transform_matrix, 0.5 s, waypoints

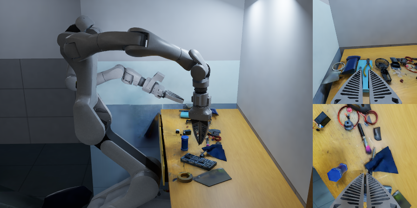R 578 -205 68, 3 -2 -100, 94 -34 4, 3. L 467 256 101, 91 -1 -42, -1 -100 1, 17. Camera 539 -1766 817, -10 93 -34, 99 11 0
right matrix: 0.344 0.938 0.034 0.578 0.939 -0.344 -0.023 -0.205 -0.009 0.040 -0.999 0.068; gripper: 0.003
left matrix: 0.420 -0.010 0.907 0.467 0.001 -1.000 -0.011 0.256 0.907 0.005 -0.420 0.101; gripper: 0.017

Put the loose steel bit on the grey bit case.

right matrix: 0.344 0.939 0.007 0.570 0.939 -0.344 -0.003 -0.257 -0.001 0.007 -1.000 0.065; gripper: 0.000
